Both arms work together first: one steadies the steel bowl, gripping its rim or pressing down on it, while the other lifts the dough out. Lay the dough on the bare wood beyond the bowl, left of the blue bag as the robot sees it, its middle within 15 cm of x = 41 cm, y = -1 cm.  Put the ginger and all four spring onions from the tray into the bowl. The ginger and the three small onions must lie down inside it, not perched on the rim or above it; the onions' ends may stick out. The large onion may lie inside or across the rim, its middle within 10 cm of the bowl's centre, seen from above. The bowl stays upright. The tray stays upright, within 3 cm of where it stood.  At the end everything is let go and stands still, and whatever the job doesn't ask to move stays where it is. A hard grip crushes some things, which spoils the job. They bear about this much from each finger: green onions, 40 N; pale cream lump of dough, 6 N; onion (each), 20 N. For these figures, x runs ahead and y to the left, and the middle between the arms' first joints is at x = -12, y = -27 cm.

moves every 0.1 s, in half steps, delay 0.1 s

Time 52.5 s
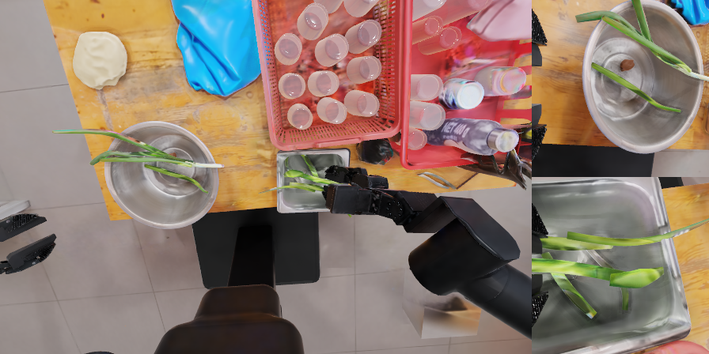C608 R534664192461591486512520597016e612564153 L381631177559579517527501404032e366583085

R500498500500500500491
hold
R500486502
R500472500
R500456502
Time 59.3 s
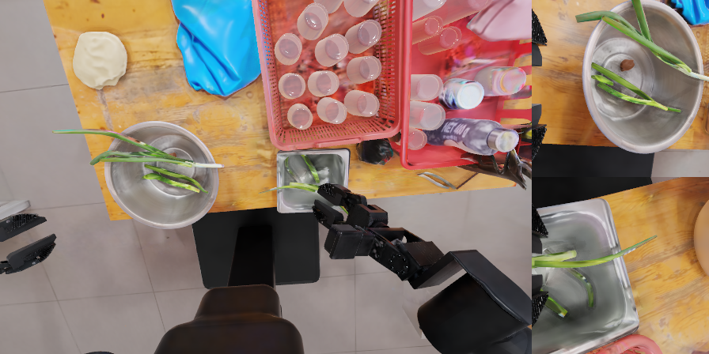C608 R527650188453588505523507597018e611551137 L381631177559579517527501404033e366583085

hold
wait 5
R490514501500502502500
R480528505
R476540502
R476544502
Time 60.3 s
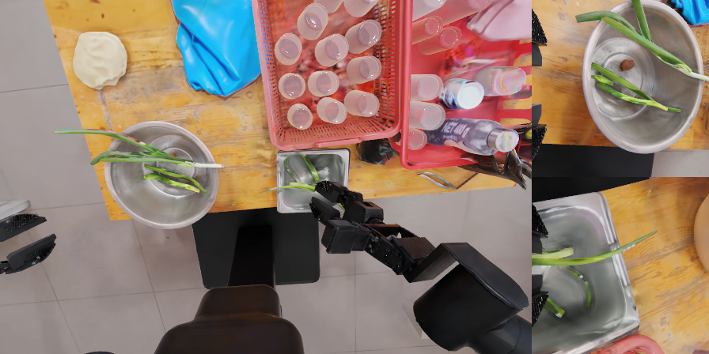C608 R525654189453588506525507597018e612554141 L381631177559579517527501404033e366583085

R482536499
R486526497
R492520499
R492518499
R496512500
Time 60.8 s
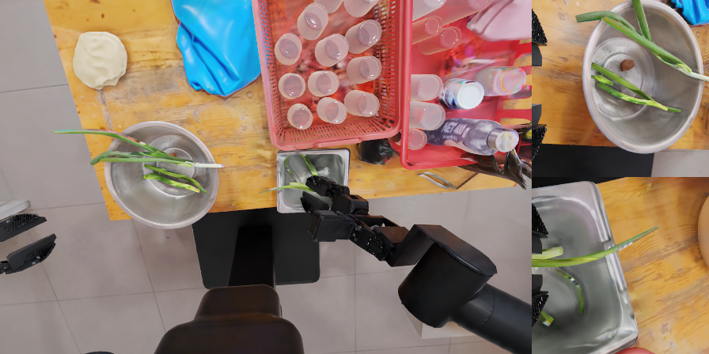C608 R521661189453588506525507597018e613562148 L381631177559579517527501404033e366583085

R498504500
hold
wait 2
R500500500502500498494
R500500502502500498494
R496498500500500500491
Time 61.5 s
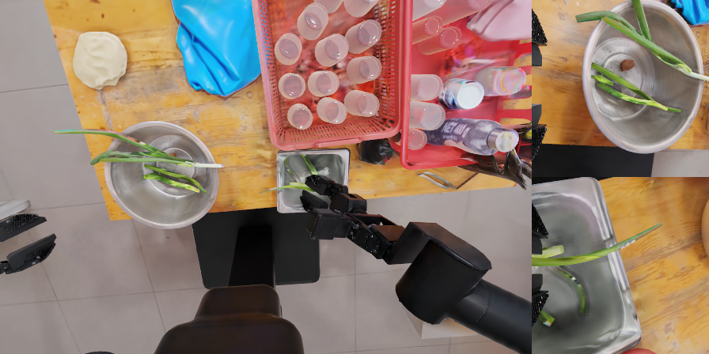C608 R521662189453588506525507597015e613564149 L381631177559579517527501404033e366583085

R498498500500500500492
R502500502502500500495
hold
R500486496
R500472496
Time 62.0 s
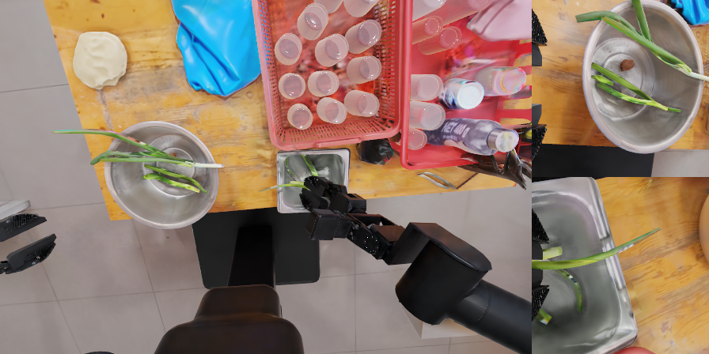C608 R521662189453588507525506597008e613564149 L381631177559579517527501404033e366583085

R502450504
R502438506
R499422510
R501410510
R501418512
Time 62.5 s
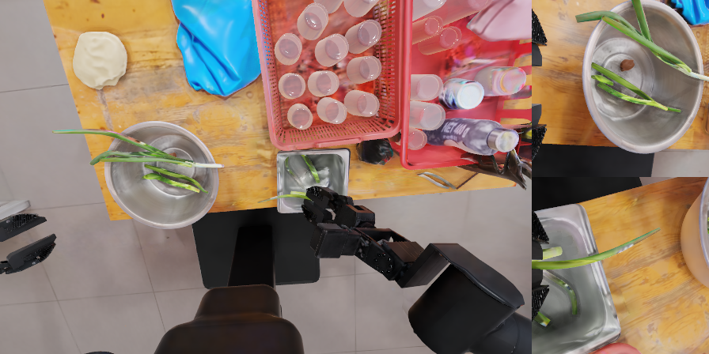C608 R520647187453588504525509596008e612557144 L381631177559579517527501404033e366583085

R503432514
R501452510e495478488
R503466510e497480492
R502484504
R502496506
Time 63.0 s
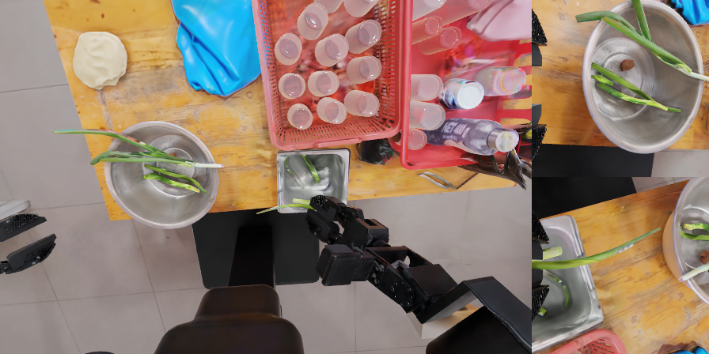C608 R520634188453588506525507597008e612553140 L381631177559579517527501404033e366583085

R502500504
hold
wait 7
R480498501496502500500
R460498501494504500500
R425496505494504502500
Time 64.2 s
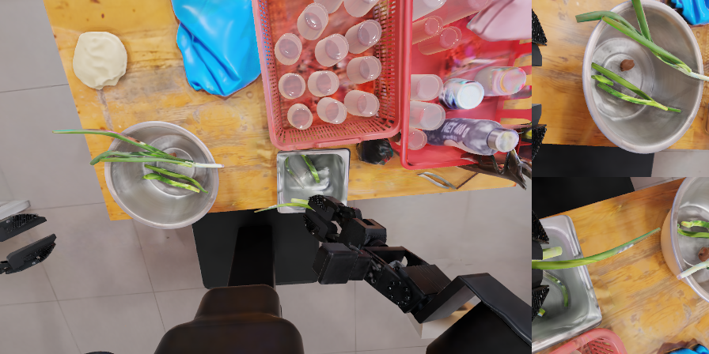C608 R518634188453588505527508596008e611557147 L381631177559579517527501404033e366583085

R403496505492508501500
R373494503488508503500e406624696
R352496500484510501500e378590690
R338500497480510499500e359564677
R336504497478512496500e349544650
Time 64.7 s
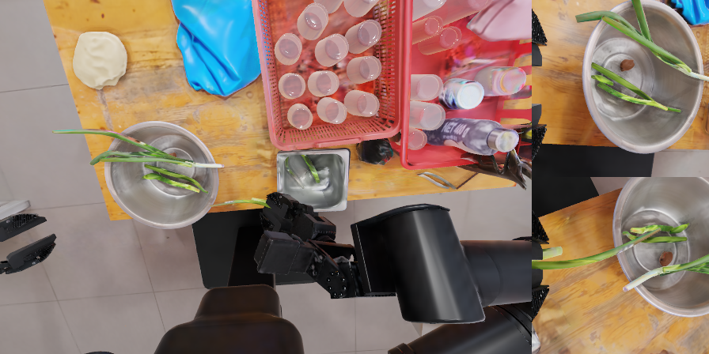C608 R492632190450587503535517592008e597581183 L381631177559579517527501404033e366583085

R354506496480512497500
R368504501484512501500
R368502499486512501500
R368500501486512501500
R374508499484512501500
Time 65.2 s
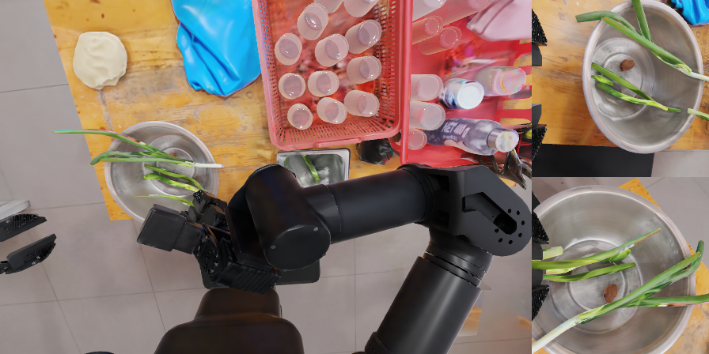C608 R454632190450587495546531583008e564589208 L381631177559579517527501404033e366583085

R382520502484514501500
R418552500488510501500
R452580499492506499500
R482598495492504497500
R493598489492502499500
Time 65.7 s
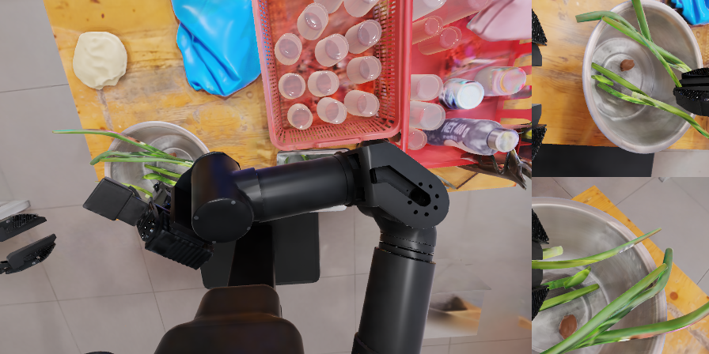C608 R433641191449585492553538576008e545596210 L381631177559579517527501404033e366583085

R503588492
R505576492
R502554494496500500500
R503542492
R502530496
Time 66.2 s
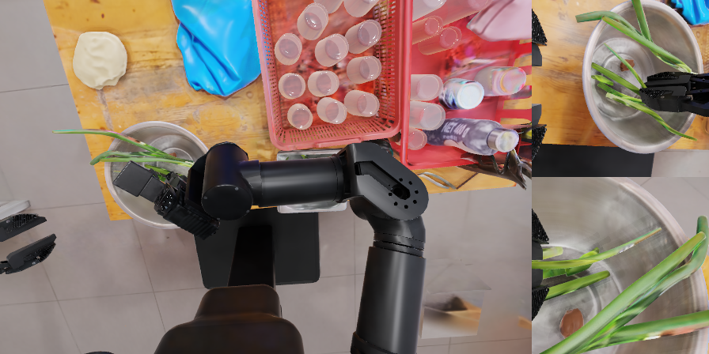C608 R431662191448585490554541574008e545606206 L381631177559579517527501404033e366583085

R502526494
R502514496
R502506494
R500502496
R500502496
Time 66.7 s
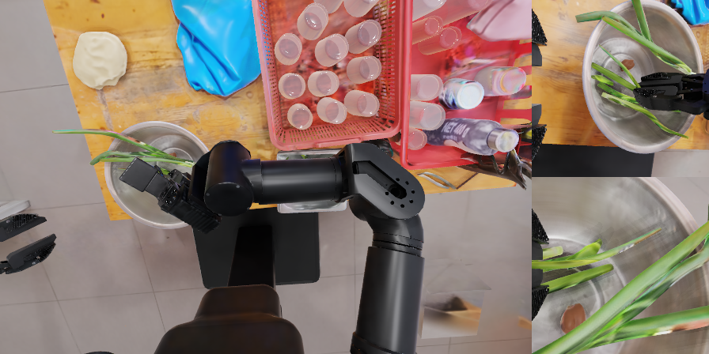C608 R432666191448585490554542573008e545607204 L381631177559579517527501404033e366583085

R500500496
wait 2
R500500498500500500518
R500500498500500500518
R500498498500500500515
R500498500500500500506
R506482502
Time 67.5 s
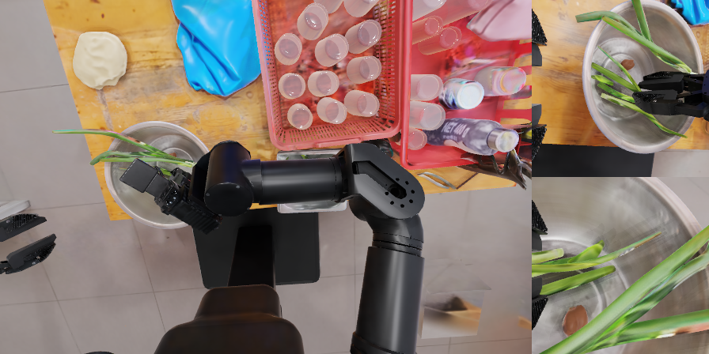C608 R432666190448585489553542573024e546607205 L381631177559579517527501404033e366583085

R512466503
R513442509
R513426509
R525406514
R539398517
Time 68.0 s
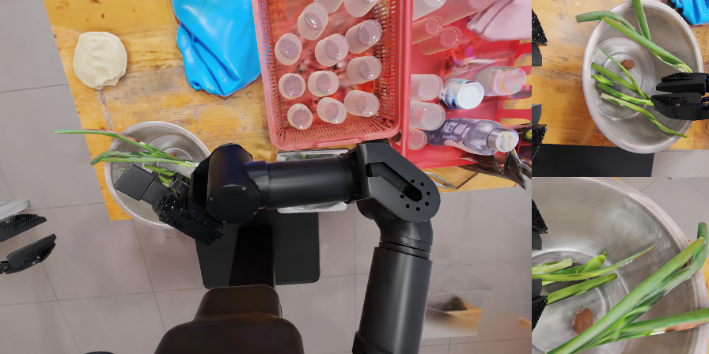C608 R436654190449585488554542573025e549602206 L381631177559579517527501404033e366583085

R566416527
R590438528
R594454529
R581456524e572480479
R565464519e556486480
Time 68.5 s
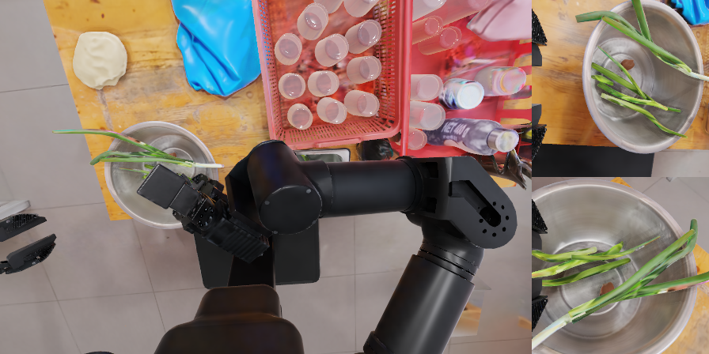C608 R455637195449585489554542573025e566592206 L381631177559579517527501404033e366583085

R553472516
R537480511
R525484510
R512492505
R504496502
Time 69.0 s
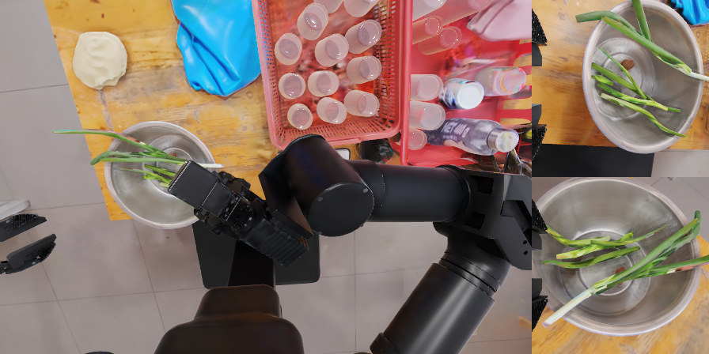C608 R466632198449585489554542573025e575589203 L381631177559579517527501404033e366583085

hold
hold
hold
hold
hold
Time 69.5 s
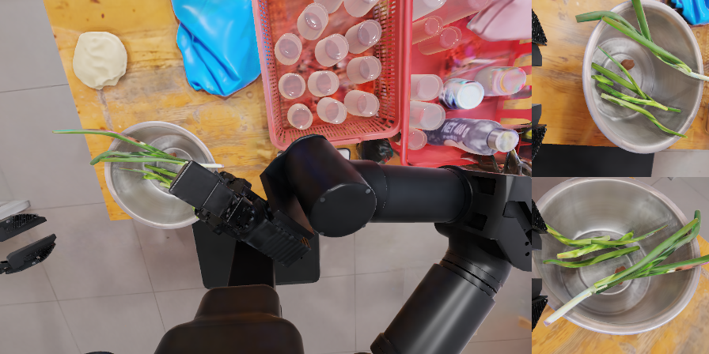C608 R466631198448585489554542573025e575589202 L381631177559579517527501404033e366583085

hold
hold
hold
hold
hold
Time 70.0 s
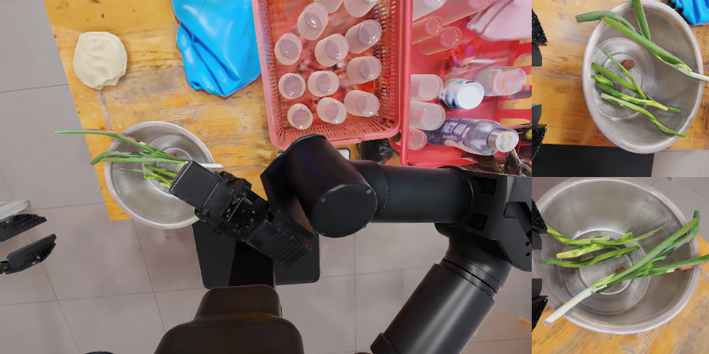C608 R466631198448585489554542573025e576589202 L381631177559579517527501404033e366583085

hold
hold
hold
hold
hold
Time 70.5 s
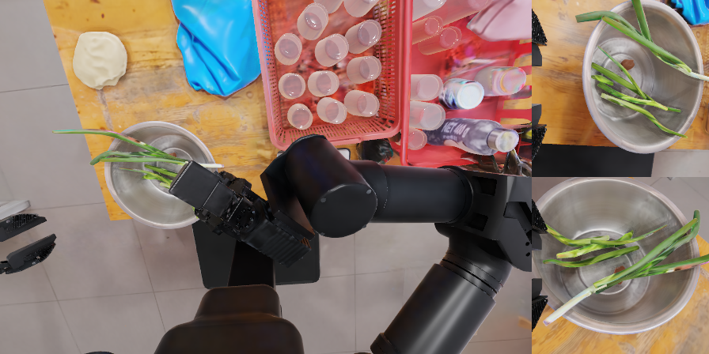C608 R466631198448585489554542573025e576589202 L381631177559579517527501404033e366583085

done
